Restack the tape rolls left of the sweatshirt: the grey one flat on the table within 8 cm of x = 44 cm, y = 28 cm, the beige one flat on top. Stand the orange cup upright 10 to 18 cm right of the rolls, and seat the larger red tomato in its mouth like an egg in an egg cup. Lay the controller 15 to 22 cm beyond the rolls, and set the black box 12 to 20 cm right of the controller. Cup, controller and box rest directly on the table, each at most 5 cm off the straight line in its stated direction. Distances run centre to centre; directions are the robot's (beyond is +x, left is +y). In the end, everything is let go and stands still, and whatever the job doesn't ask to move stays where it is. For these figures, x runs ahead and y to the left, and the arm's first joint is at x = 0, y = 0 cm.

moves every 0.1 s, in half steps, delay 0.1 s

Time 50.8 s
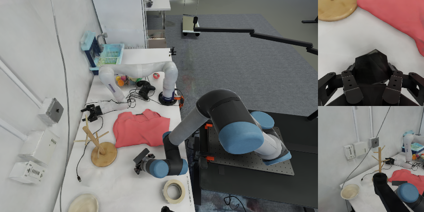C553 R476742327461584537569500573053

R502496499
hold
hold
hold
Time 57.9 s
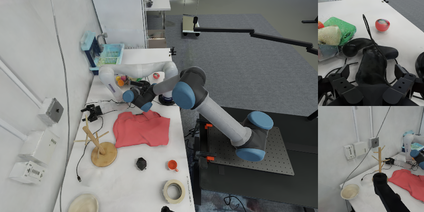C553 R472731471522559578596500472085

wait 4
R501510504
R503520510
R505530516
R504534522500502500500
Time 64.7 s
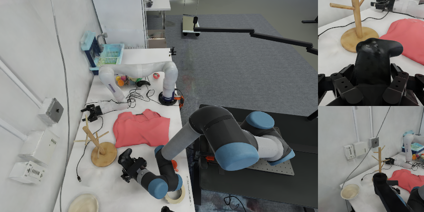C553 R461729317438559553565500576069

R588524301500464500490
R590522317500466500490
R574518361500474500490
R554514404502482499490
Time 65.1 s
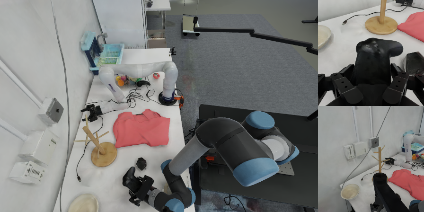C553 R471731291431559542552500585069

R537512440502488499490
R521510468502494499490
R512510486
R507508492
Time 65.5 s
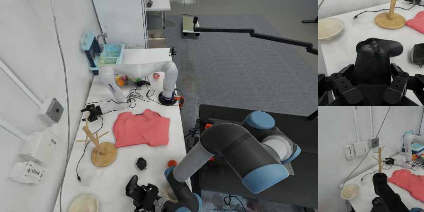C553 R476732282428558538547500588069

R505508496
R503506498
R503506500
hold
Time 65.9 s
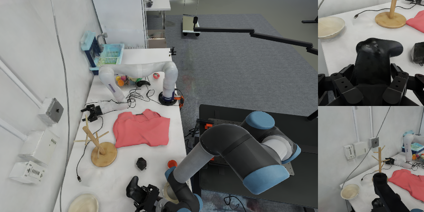C553 R477732281428559538547500588069

hold
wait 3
R498510501
R498522501
R498534501
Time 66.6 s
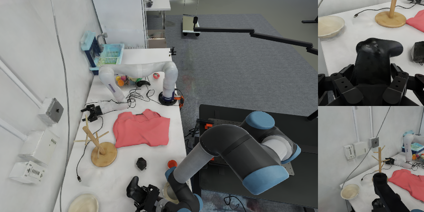C553 R477733281429559538547500588069

R497540500
R497544500
R497546500
R497544500
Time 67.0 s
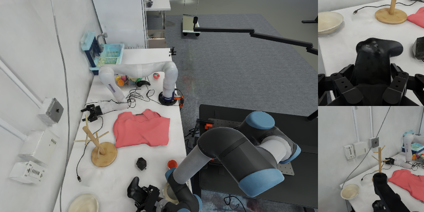C553 R477737282429559538547499588069

R496536498
R496528498
R496518498
R496510498
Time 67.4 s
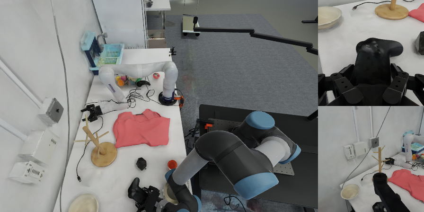C553 R477743282429559538547499588069

R497504500498500501516
R497502500498500501516
R497500500498500501516
R497500500500500500516
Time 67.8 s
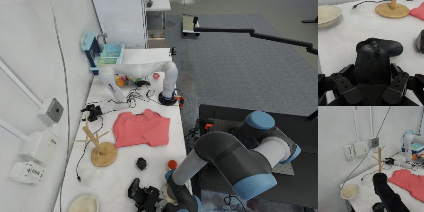C553 R477744282429559538547500588069

R497488500500500500515
R498476501
R500460500
R500444500
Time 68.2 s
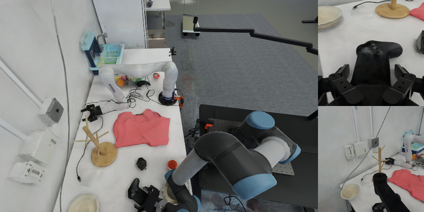C553 R477743281428559538547500588084

R528424529497488487500
R556410558496476475500
R584400584492466463500
R601392603491458456500
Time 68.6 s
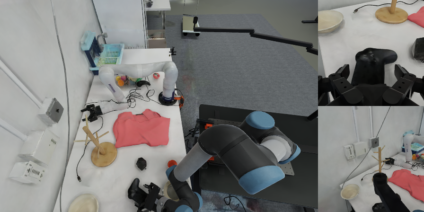C553 R479735284429562535543499590085

R587416585493466465500
R592416588492464463500
R597414592492464463500
R607404601491460459500
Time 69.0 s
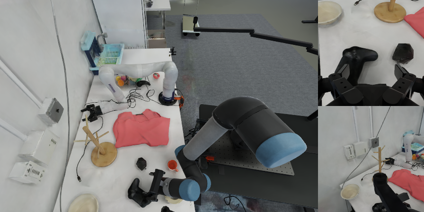C553 R489724295436574522529496596085

R587424582493468465500
R593420587492464463500
R569444563495474474500
R552460543495482481500
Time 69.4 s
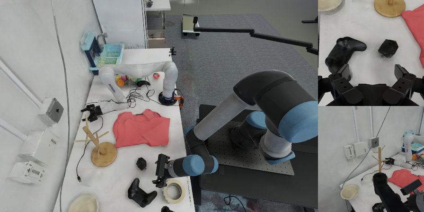C553 R499714306446583510514496599085

R533476525497490490500
R520488512498494494500
R512494506
R510498503
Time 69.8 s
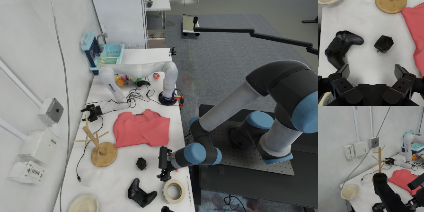C553 R503710310450586506508498600085

R508500501
R506502501
hold
hold
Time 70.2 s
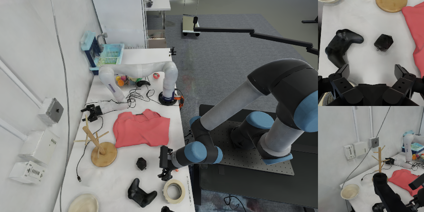C553 R505710310451587505507498600085

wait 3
R497500505
R493500526503500498500
R486498557505500493500
R483496598507498489500
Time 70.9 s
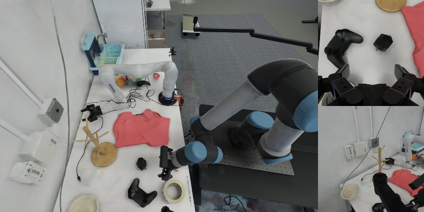C553 R504710311451587506507497600085

R479492638507498487500
R483488679509496483500
R490486714508494481500
R503484744507494477500
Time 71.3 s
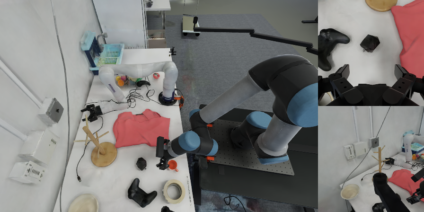C553 R502710323455589508506494600085

R523482769504492476500
R524484712502494480500
R542482722501494482500
R562480731496494482500
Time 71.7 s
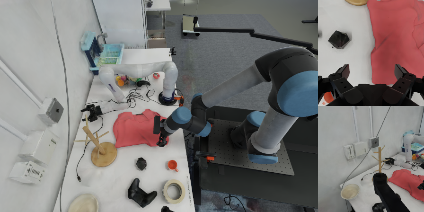C553 R503708355464593510502491600085

R586476753495492484500
R575480703495494487500
R596478707491494489500
R615474708491494492500
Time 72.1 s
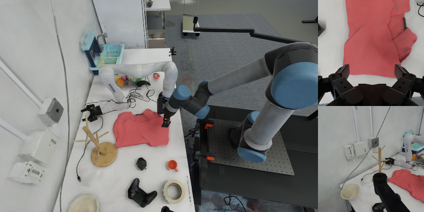C553 R511706383470595508499492600085

R639470716489494496500
R618474670490494497500
R631472664490494500500
R641470654491496505500
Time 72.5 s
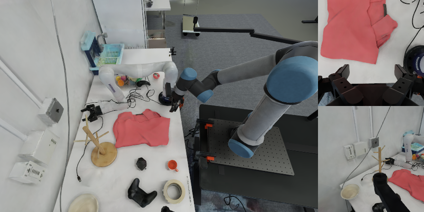C553 R523703405473596504497495600085

R655466653491496507500
R666464647491496512500
R666464631493496513500
R657464613495498514500
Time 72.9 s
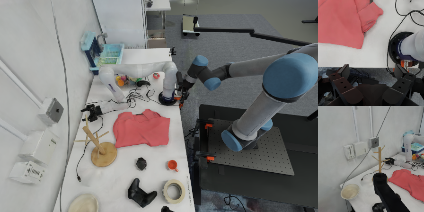C553 R542699426471596499495499600085

R644468593498498514500
R624470573500500513500
R599476555500500513500
R572482537500500510500
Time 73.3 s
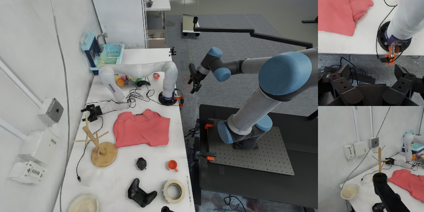C553 R560695438465594498494500600085

R546488523501500507500
R526494510
R514496505
R506498501
